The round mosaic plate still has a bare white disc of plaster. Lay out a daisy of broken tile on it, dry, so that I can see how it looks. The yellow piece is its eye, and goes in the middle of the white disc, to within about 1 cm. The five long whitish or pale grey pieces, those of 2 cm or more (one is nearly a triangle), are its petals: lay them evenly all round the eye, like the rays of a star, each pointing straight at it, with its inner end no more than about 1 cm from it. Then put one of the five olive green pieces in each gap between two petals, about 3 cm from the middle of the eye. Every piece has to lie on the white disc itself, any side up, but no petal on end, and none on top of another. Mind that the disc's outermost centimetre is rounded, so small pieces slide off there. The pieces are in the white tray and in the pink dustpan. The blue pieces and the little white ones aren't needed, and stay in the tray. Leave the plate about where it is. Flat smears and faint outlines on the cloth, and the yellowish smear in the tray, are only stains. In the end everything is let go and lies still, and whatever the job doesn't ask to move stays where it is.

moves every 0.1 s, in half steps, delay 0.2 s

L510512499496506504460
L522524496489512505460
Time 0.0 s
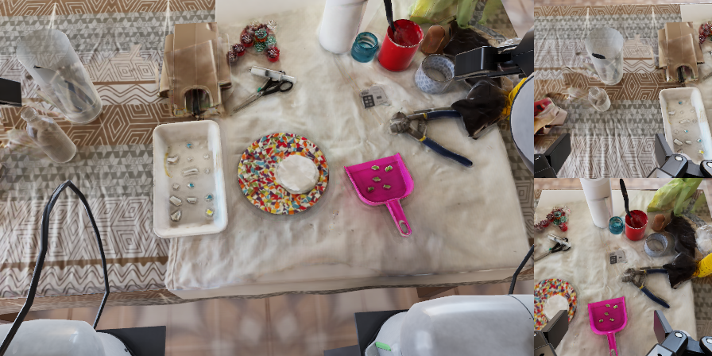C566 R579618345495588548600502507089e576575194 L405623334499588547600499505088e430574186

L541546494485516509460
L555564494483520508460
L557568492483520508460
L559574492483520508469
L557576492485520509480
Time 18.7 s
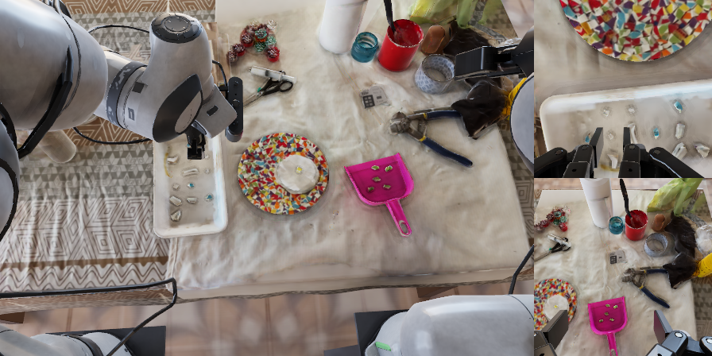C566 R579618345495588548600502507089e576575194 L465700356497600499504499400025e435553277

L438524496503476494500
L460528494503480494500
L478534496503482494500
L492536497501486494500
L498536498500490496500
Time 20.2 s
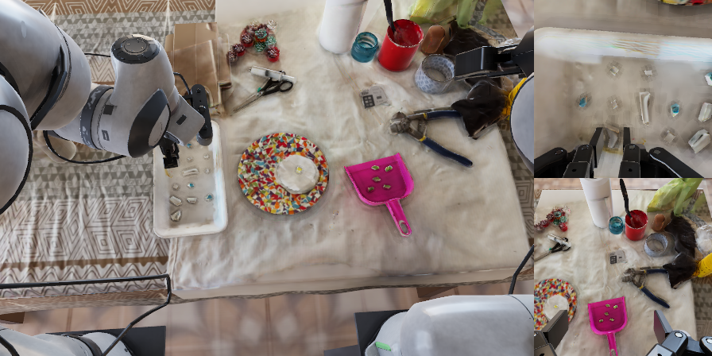C566 R579618345495588548600502507089e576575194 L451711356498600500520500402025e434556284

L498504500
L498510498
L498514496
L498516496
L498512496
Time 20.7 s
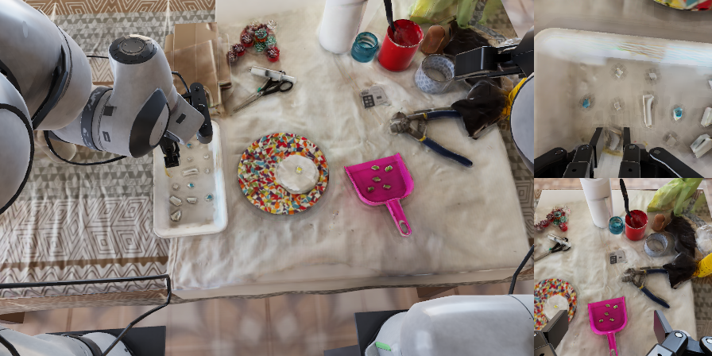C566 R579618345495588548600502507089e576575194 L451711357500600500523500403025e434556284

L498508498
hold
hold
hold
hold
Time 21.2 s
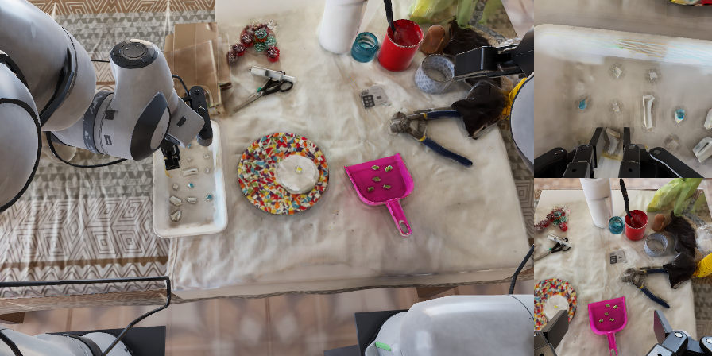C566 R579618345495588548600502507089e576575194 L451713357500600500523500403025e435557285

L498498498500502500475
L500498498500502500475
L500498498500500500478
L500498498500500500486
L500498498500500500486
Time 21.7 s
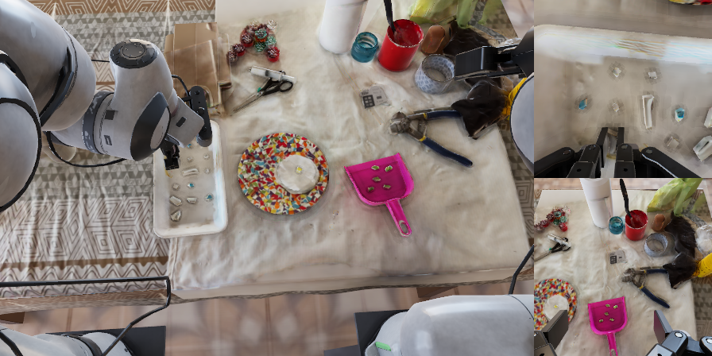C566 R579618345495588548600502507089e576575194 L451713357500600500522500402013e434557285

L500498498500500500486
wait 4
L497486492498500500490
L496472483496500502490
L496464483
L495458485
L497444490
L499434490
L526428487498486502490
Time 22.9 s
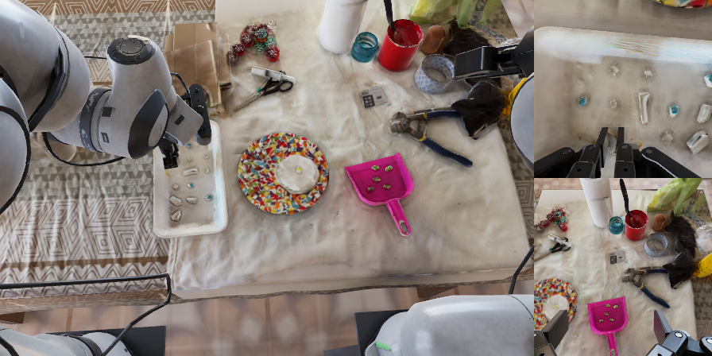C566 R579618345495588548600502507089e576575194 L451710356500600500522500402013e434556282

L552428481498476502490
L579446476498468502490
L597466474498466504490
L599482474498466504490
L599492480498468504490
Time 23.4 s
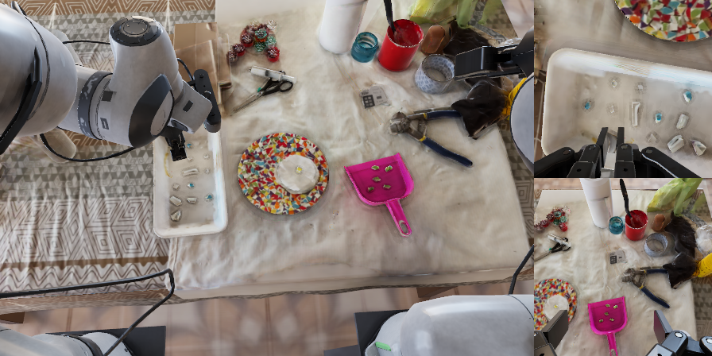C566 R579618345495588548600502507089e576575194 L458700355501600500531500405013e433552275

L596494486498468504490
L595496492498468504490
L597500494497466506490
L599504496497466506490
L599506496497466506490
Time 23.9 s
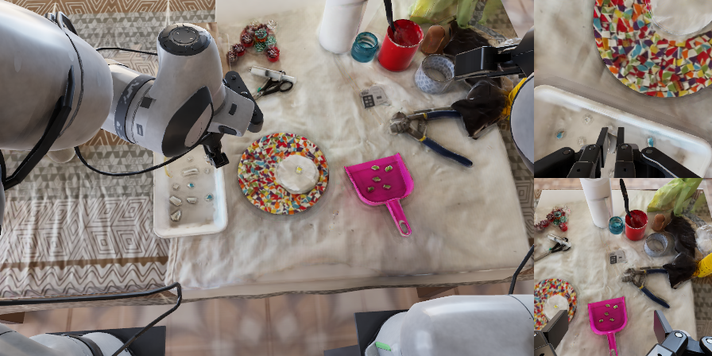C566 R579618345495588548600502507089e576575194 L476698350502600500547499412013e436552272

L601506498497468506490
L601508498497468506490
L599508500497468508490
L600508500497468508490
L600508500499466508490
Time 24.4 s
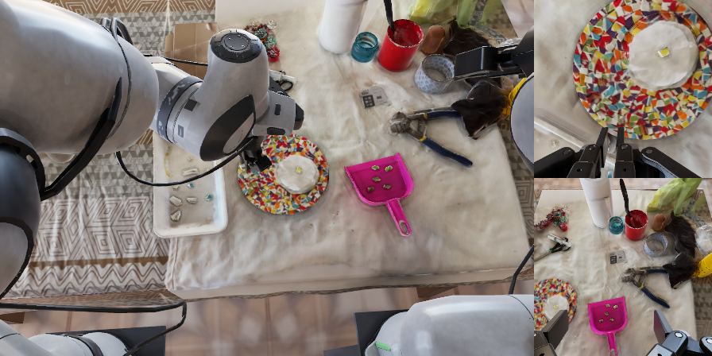C566 R579618345495588548600502507089e576575194 L495697347503600500563498422013e442554274

L596508502499468508490
L590512503499464508490
L580516504499462508490
L557518508501468508490
L537522512501478508490
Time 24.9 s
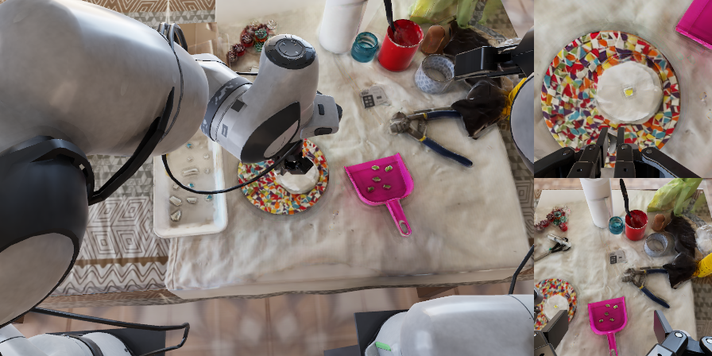C566 R579618345495588548600502507089e576575194 L512697344503600499577497436013e448556276

L521524514501484508490
L509528515501488506490
L504534517501492506490
L504528517501494506490
L506528519504494504490
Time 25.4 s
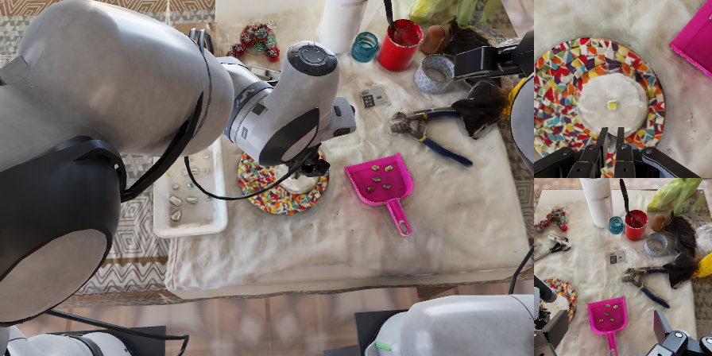C566 R579618345495588548600502507089e576575194 L518701343502600498583497445013e452559279

L508528521504494504490
L506522521506496505490
L506518519506496505490
L506512519506496505490
L506510519506496505490
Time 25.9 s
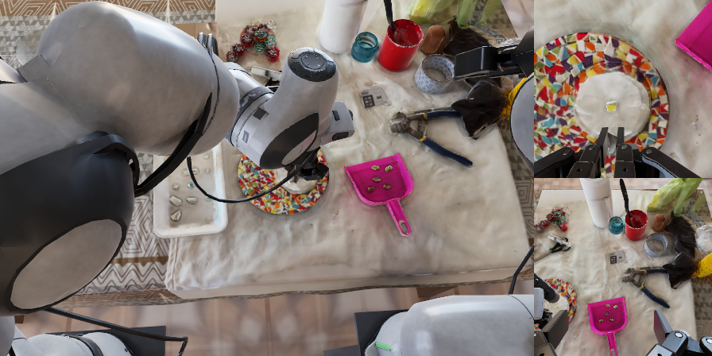C566 R579618345495588548600502507089e576575194 L518704342502600498584497445013e454560281

L506508519506496505490
L506508519504496504490
L506508517
L507512511
L504516504
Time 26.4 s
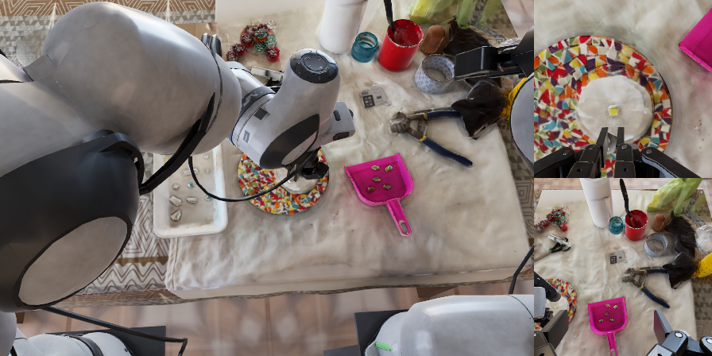C566 R579618345495588548600502507089e576575194 L518704344501600499584499446013e454561281

L500520500
L500520500
L498514500
L500506500
hold
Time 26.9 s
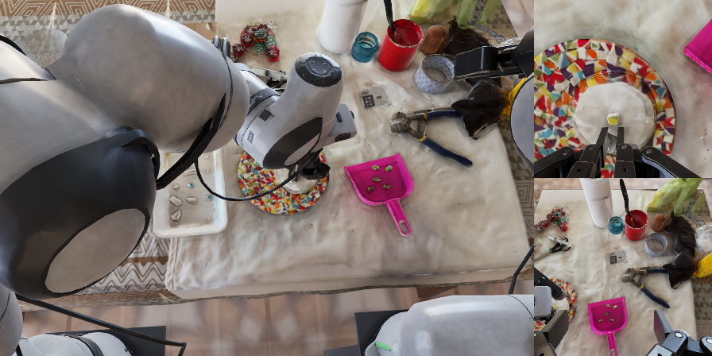C566 R579618345495588548600502507089e576575194 L519708345500600499585500447013e456563283

hold
hold
hold
L498498500502500500514
L498498500502500500513
L498498498500500500513
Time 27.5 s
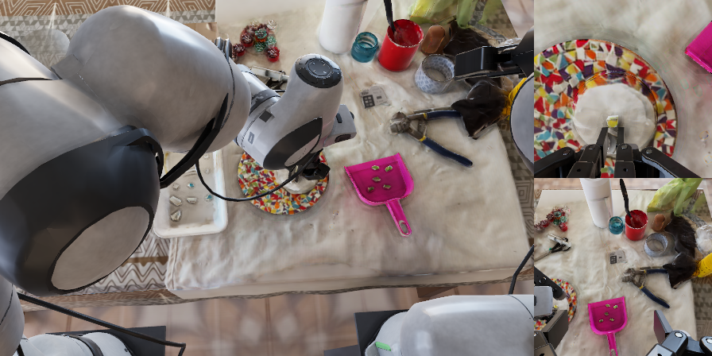C566 R579618345495588548600502507089e576575194 L519708345500600499585500447013e457564284

L498500498500500500505
L496500498
L496500498
L496500498
L498500496
L498500496
L498498496
L498498498
L493486491498500500500
L487472485496502502500
L487464485
L487456487
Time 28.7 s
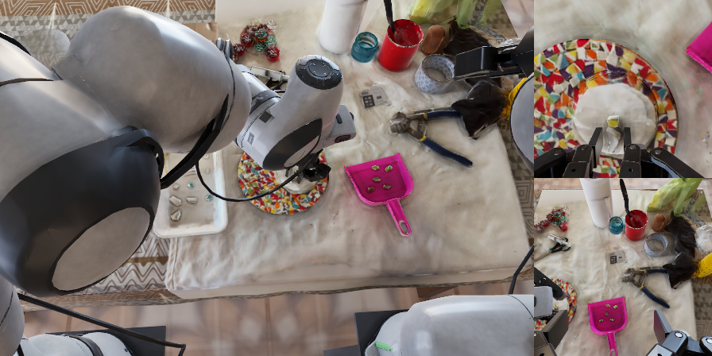C566 R579618345495588548600502507089e576575194 L518708345499600500585500447026e456563283

L469448489496512500500
L451444491496522500500
L424452494496530500494
L404462496496534500494
L392470495496536500500
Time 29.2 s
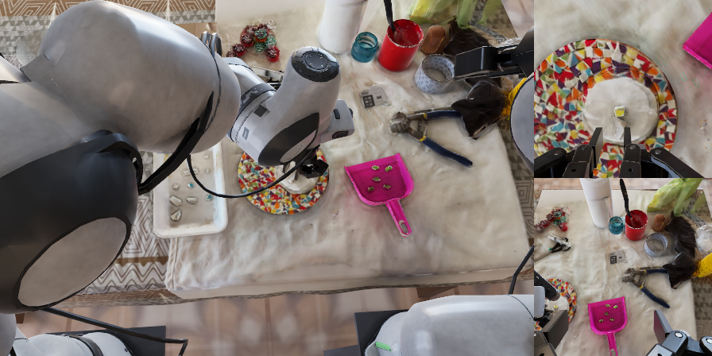C566 R579618345495588548600502507089e576575194 L515703345499600500582501443025e453560280

L421478490496528500500
L425482490496528498500
L424486492498530498500
L414488497498534496500
L432488497498526496500
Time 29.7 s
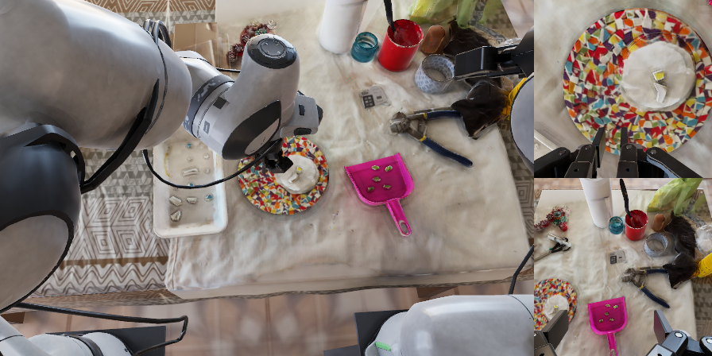C566 R579618345495588548600502507089e576575194 L499700346498600500572501430020e445556277

L428488499498526496500
L424486500498530496500
L413488501498534496500
L432488501498526496500
L428488501500526496500
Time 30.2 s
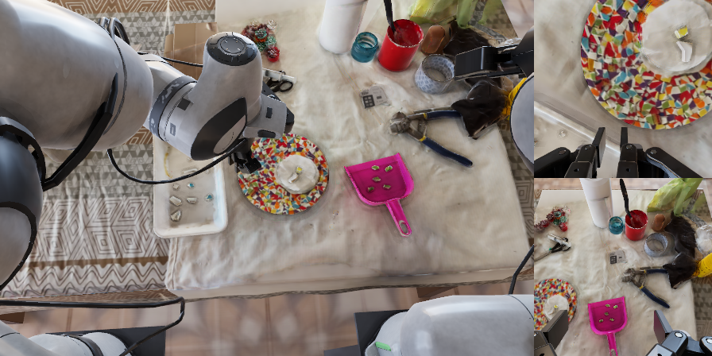C566 R579618345495588548600502507089e576575194 L485700347498600499559501419020e440553275

L426488500500528496500
L413490501500532496500
L407506503498538496500
L413518503498540496500
L434520501498536496500
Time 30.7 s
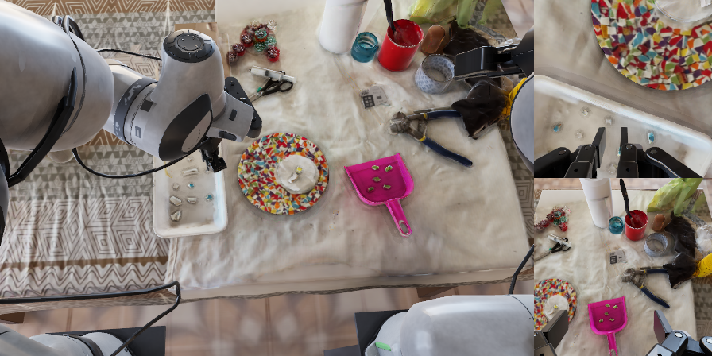C566 R579618345495588548600502507089e576575194 L470700349498600500545501411020e436552273

L460526500500528496500
L478530500500524496500
L492534501498516496500
L496538502498512496500
L498528504498506498500
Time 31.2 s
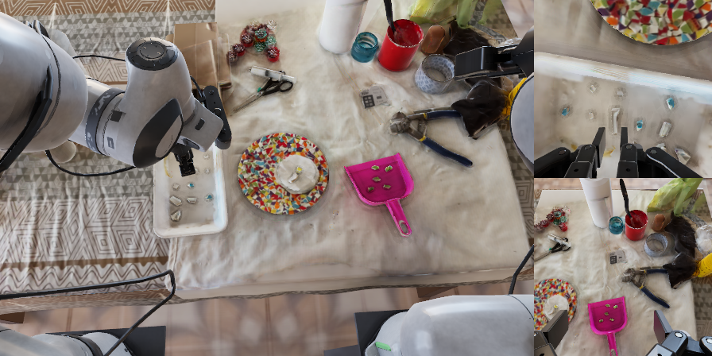C566 R579618345495588548600502507089e576575194 L460704349498600501529501404020e433552274

L500526504498504498500
L499524506
L499518506
L499514506
L499508508
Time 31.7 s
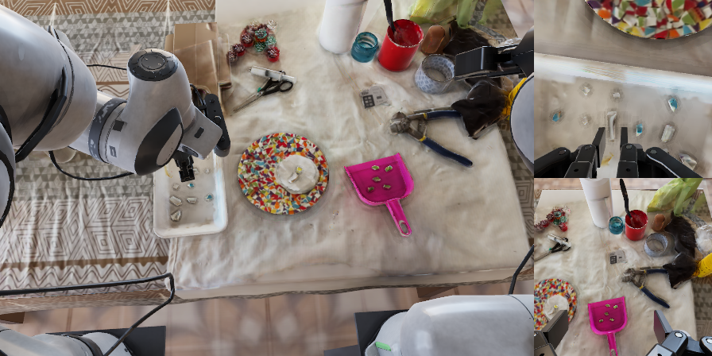C566 R579618345495588548600502507089e576575194 L459709348499600501526501404020e435554278

L499504508
L499504508
L499502508
L499502508
L499508508
L501514506
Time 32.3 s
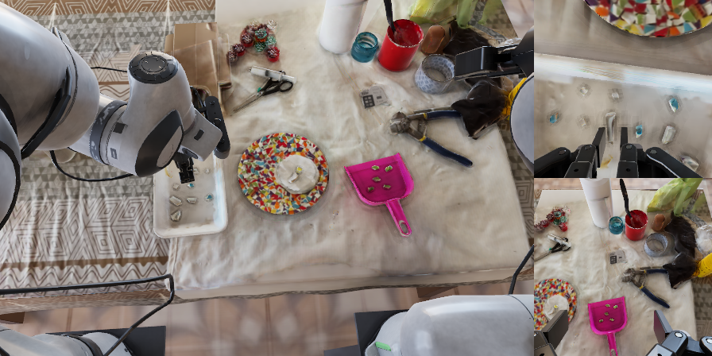C566 R579618345495588548600502507089e576575194 L459710348499600501525501403020e435554279

L504520504
L506522503
L506518501
L506510501
L506504503
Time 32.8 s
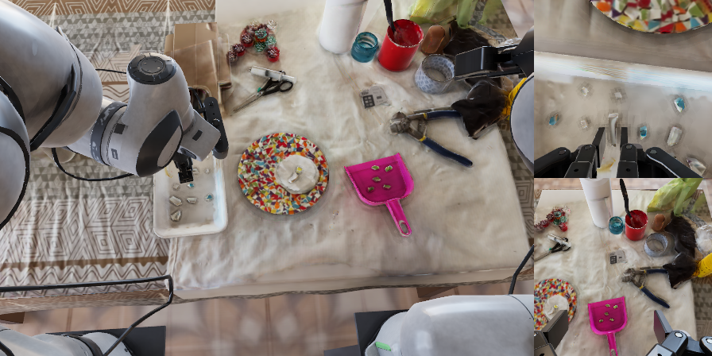C566 R579618345495588548600502507089e576575194 L459712349499600500525501403020e435555281

L506500503
L504498502
L504500500
L504500498
hold
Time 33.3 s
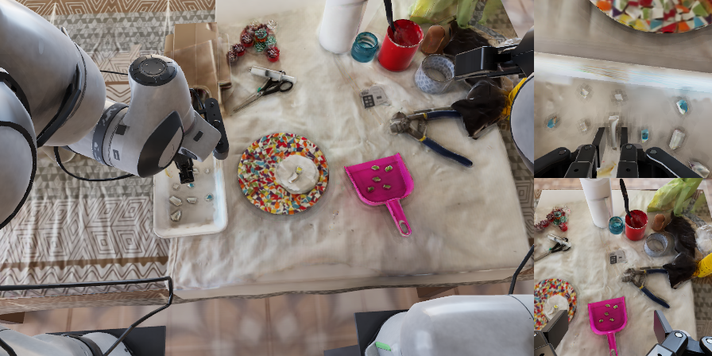C566 R579618345495588548600502507089e576575194 L459713349499600500525501403020e436556282

hold
hold
hold
hold
hold
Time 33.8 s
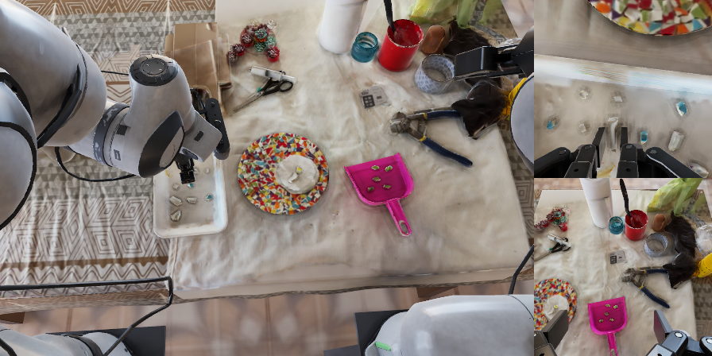C566 R579618345495588548600502507089e576575194 L459713349500600500525500403020e436556282

hold
L498500500500500500480
L500500500500500500480
L500500500500500500483
L500500500500500500492
L500500500500500500492
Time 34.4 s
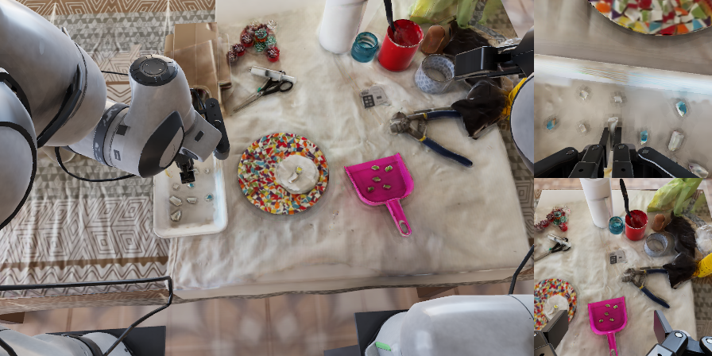C566 R579618345495588548600502507089e576575194 L459713349500600500525500403008e436556282

L500500500500500500492
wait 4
L497486494498500500492
L495474487496502500492
L495464487
L495456487
L499438490
L501422488
L527422491498508500492
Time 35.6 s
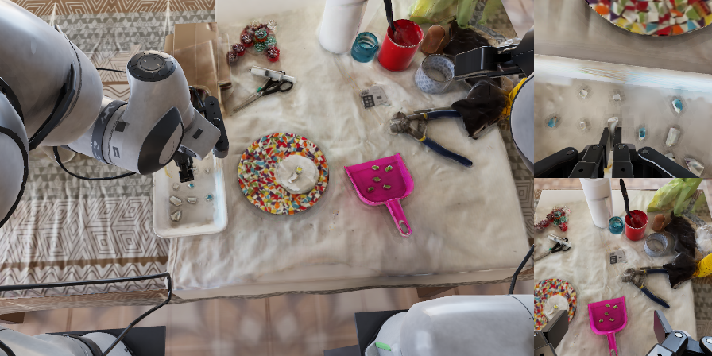C566 R579618345495588548600502507089e576575194 L459711349500600499524499403008e435555280

L553428491500516500492
L563442490500518500492
L577462490500520502492
L585478493498520502492
L591486495498520502492
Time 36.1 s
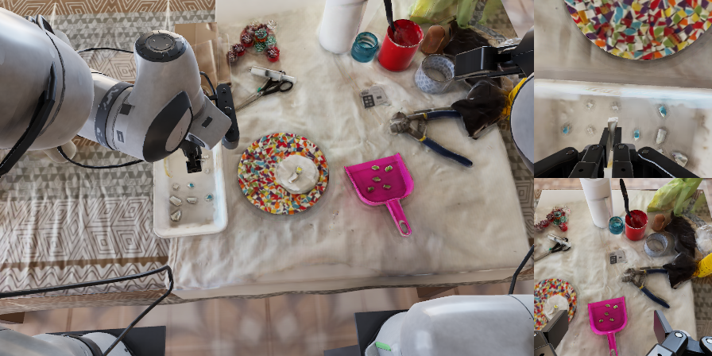C566 R579618345495588548600502507089e576575194 L467700349501600500518500402008e434552273

L573492497498514504492
L574498502498514504492
L576502504498514504492
L586504505500516504492
L572504505499514506492
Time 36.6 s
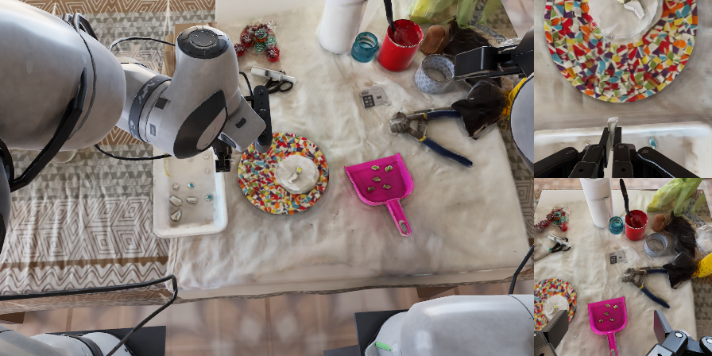C566 R579618345495588548600502507089e576575194 L483698348502600500506499400008e437552274

L574504506499514506492
L576504508499514506492
L583502511501516506492
L567504509501512508492
L567508509501516508492
